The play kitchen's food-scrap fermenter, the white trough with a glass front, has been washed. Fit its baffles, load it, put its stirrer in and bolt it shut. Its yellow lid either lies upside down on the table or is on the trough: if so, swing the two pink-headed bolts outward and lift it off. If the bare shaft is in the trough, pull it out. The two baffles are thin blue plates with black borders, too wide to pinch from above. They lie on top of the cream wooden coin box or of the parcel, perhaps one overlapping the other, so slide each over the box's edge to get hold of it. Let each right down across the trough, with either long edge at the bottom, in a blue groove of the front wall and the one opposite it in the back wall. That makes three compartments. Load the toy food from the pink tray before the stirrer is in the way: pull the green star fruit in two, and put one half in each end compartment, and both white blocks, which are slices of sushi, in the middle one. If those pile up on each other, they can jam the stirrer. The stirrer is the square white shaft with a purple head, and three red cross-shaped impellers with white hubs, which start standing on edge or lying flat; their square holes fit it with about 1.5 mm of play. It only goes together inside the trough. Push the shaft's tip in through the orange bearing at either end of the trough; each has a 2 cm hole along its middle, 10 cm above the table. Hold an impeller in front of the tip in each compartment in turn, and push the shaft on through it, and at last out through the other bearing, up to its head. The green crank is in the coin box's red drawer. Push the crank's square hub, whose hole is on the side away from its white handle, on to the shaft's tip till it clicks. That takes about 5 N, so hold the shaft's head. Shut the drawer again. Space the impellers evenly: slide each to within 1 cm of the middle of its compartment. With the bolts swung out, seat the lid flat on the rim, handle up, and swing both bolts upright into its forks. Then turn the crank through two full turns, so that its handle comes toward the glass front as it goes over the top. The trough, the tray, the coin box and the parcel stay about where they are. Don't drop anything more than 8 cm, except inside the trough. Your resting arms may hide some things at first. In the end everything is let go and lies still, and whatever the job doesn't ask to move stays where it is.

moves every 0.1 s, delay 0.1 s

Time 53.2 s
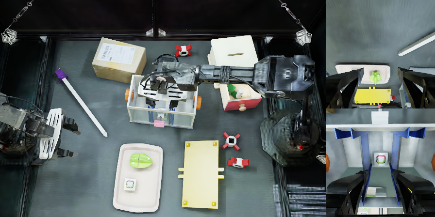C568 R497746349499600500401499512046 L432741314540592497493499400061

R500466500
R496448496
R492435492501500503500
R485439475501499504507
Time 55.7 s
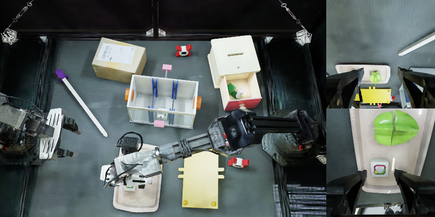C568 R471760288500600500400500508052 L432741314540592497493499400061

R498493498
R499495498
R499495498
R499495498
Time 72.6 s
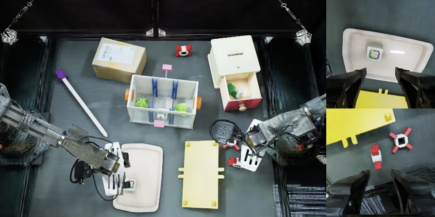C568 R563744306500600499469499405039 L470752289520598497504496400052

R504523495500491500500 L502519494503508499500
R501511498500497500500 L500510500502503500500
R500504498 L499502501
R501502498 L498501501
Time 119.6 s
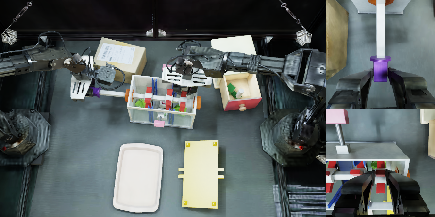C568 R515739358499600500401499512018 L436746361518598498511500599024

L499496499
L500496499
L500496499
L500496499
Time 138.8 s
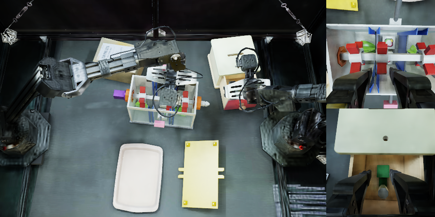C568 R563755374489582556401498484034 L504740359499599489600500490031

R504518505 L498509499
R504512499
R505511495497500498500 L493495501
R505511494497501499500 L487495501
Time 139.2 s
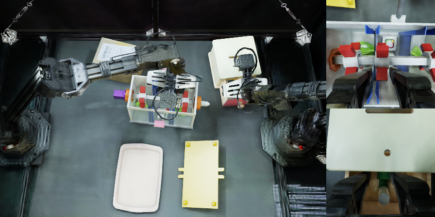C568 R562757377488580559401498483035 L503745359499599488600500490031

R506511493496501499465 L484492503
R506511492496501499465 L484491504
R503512490495499499478 L488492504
R507511490495501499500 L493493504
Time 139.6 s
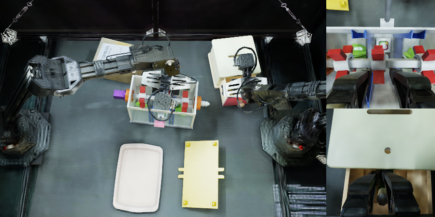C568 R562757378488579560401498483002 L499745358499599489599500489031

R508497489496501498500 L496482504
R509483487497501498500 L498471503
R508462486498502499500 L500459503
R505444487 L501453503
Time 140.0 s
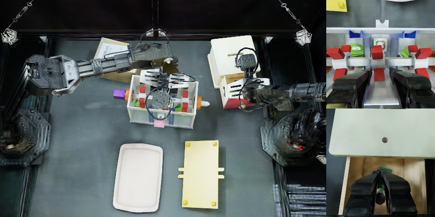C568 R564753375490581557401500483000 L498741358497599488599501489031

R501437489 L496458503501494498518
R501438491 L491466503501489499518
R500451491 L478475503502475500511
R499462491 L468478504503463500500
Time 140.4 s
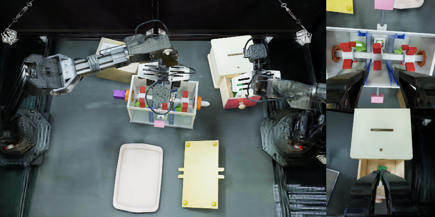C568 R565734371491582557401500484000 L496730358498599489600502499048

R499473476 L458483505504454501500
R501479462 L453487506504451502500
R501488458500499500500 L451491506504449502500
R501493461 L450494505504449502500
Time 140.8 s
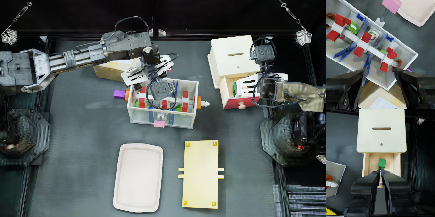C568 R566725362491582556401499485000 L482725358501600493584503554049

R502504462500501500500 L450504506504449501500
R502512460 L451513505504450501500
R503533468 L458527505503458501500
R504551478 L465537504502466501500
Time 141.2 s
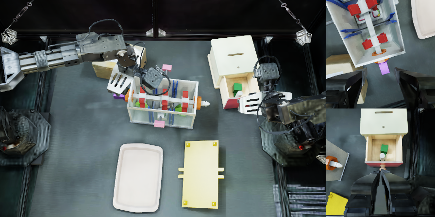C568 R566727348489582556401496486000 L466728358502600499535501594049

R503562491 L478540504502480500500
R503565499 L488538504501491500500
R502549511 L495534503
R502533520 L497532503
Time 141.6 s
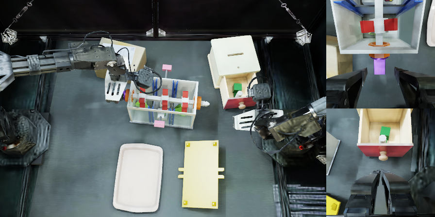C568 R566747344490582556401497486000 L460739358503600501512499599049

R500516533 L496525503
R499507539 L496516503
R500503543 L496510503
R500502544 L495508503
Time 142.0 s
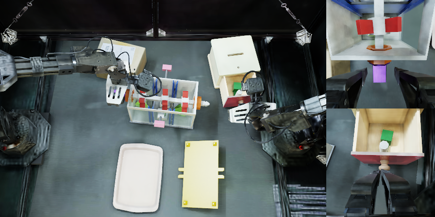C568 R565753354489582556401497485000 L460745358504600501512499599049

R500502543 L495507503500499503460
R498501542 L495507503500499503460
R496499536 L496504502500500502464
R496498530 L497500500500500501477
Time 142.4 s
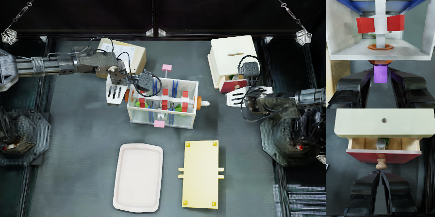C568 R564754368491582556401499486000 L459746358503600501512499599024

R497498518 L497500501500500501476
R498498509 L498500500500500501476
R499489492497502501500 L498499501
R499478479493505502500 L497500501
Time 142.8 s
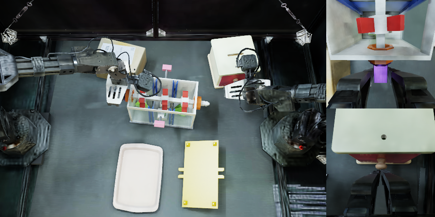C568 R564753373491583556401499486000 L459746358503600501512499599024

R493480475478515508500 L498500501
R487487477465523513500
R484491483459532520500 L498500501
R481491484458535523500 L498500501
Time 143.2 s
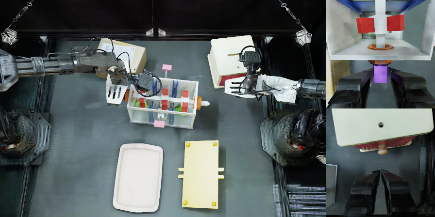C568 R562749365492595531401490506000 L459746358503600501512499599024

R479491484461536527500 L498500500
R478490485464537529500 L498500500
R477489486468539530500 L498500501
R479491485470540530500 L498500501
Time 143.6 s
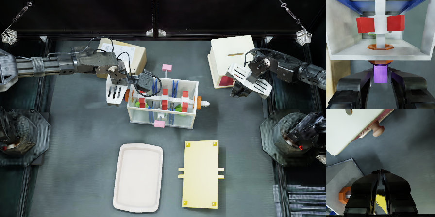C568 R557747359469595493420477555000 L459746358503600501512499599024

R481492485473542530500
R481491486476544530500 L498500501
R481491487478546527500
R482492488480546525500
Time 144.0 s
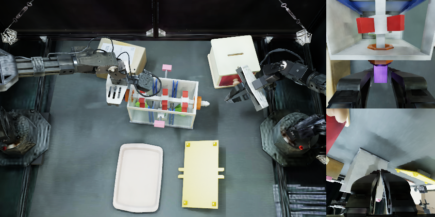C568 R550745353434574490466482592000 L459746358503600501512499599024

R481494492484537519500 L498500500
R480497495488527513500
R487499498493515507500
R495501499496507503500
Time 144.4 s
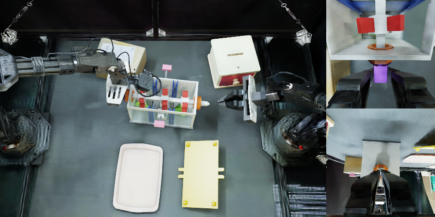C568 R543742349419559509508497600000 L459746358503600501512499599024

R501501502498503501500
R502502501
R502502501
R502502501
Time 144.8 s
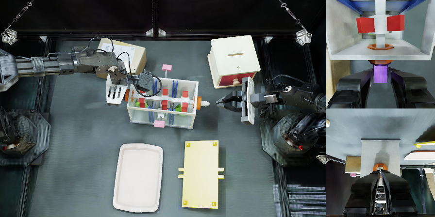C568 R542742349419557510511499599000 L459746358503600501512499599024

R501501501
L498500501
hold
L498500501
hold
R505500503505490495540 L499499500
R509499506510480491540
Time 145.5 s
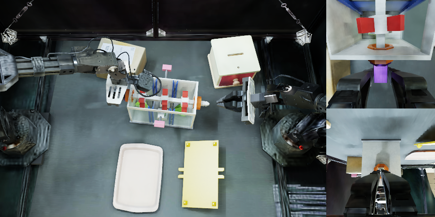C568 R543743349419558509510498599005 L459746358503600501512499599024

R512497513516469486535
R515498515520461482515
R517498517524458479500
R518498518526457477500
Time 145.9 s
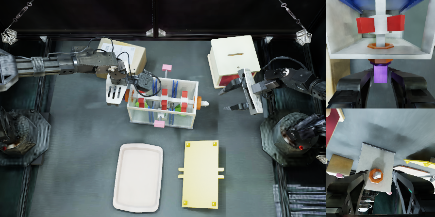C568 R548743353430571492471482594045 L459745358502600501512499599024

R518497520528459476500
R517497520530459476500
R516496521532461476500
R515495522534462476500
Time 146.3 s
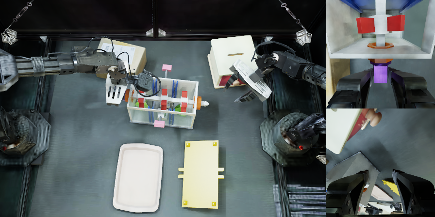C568 R555744358460591490425473560045 L459745358502600501512499599024

R515494523536464477500
R513492525538466478500
R511492526539469481500
R511494524539471482500
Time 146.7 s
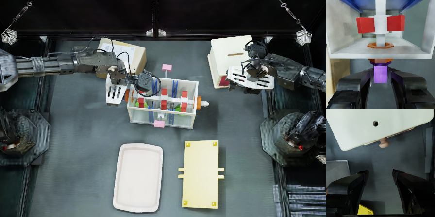C568 R561744365487598518402485512045 L459745358502600501512499599024

R506504522529480489500
R500514521518487494500
R498511515509494498500
R498504507504497500500
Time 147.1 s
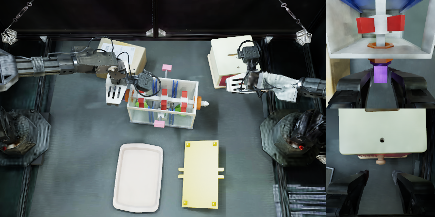C568 R564747371494590544401499488045 L459745358502600501512499599024

R498498504503499501500
R498497503
R497497502
R497497502
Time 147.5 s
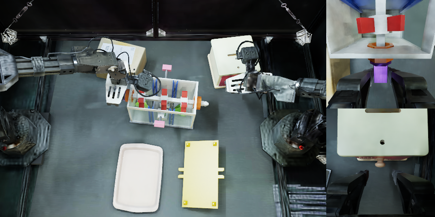C568 R564748372494589546401500487045 L459745358502600501512499599024

R498498501
R498498501
R498498500
R498498500
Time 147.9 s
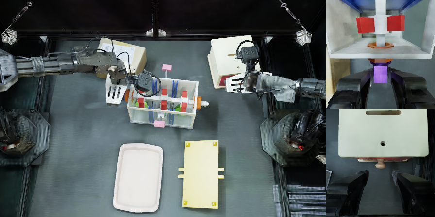C568 R564748373493588547401500487045 L459745358502600501512499599024

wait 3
R499508504
R498517509
R499523511
R501524512499500500500
R503516508
